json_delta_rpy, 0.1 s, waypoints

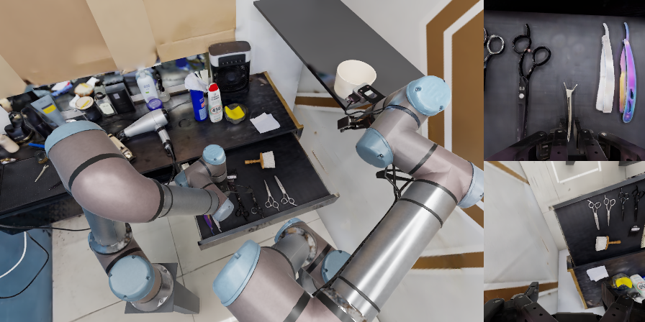R 379 -372 409, 47 1 -88, 0 100 2, 87. L 368 69 -24, -2 -1 -100, -34 94 -1, 13. Camera -134 -2 1035, 54 -2 -84, -3 -100 1

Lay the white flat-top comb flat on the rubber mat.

{"left": {"position": {"x": 0.2, "y": -1.0, "z": 26.3}, "rotation": {"roll": 0.0, "pitch": 0.2, "yaw": 0.0}, "grip": 0.62}}
